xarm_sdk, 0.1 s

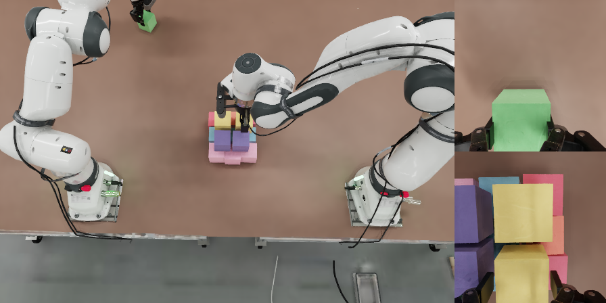R 211 -42 112, 0 -1 -100, 100 0 0, 69. L 746 405 50, 0 0 -100, -92 40 0, 55. Camera -311 4 1156, 35 1 -94, 2 -100 -1
right.set_servo_cartesian([211.5, -41.9, 112.2, 179.8, 0.6, 90.3])
right.set_gripper_position(680)
left.set_servo_cartesian([746.2, 404.6, 49.6, -180.0, -0.2, -113.5])
left.set_gripper_position(543)

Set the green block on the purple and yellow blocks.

right.set_servo_cartesian([211.4, -35.0, 114.1, 179.8, 0.1, 90.2])
right.set_gripper_position(674)
left.set_servo_cartesian([719.9, 392.1, 141.3, -180.2, -0.2, -112.9])
left.set_gripper_position(398)
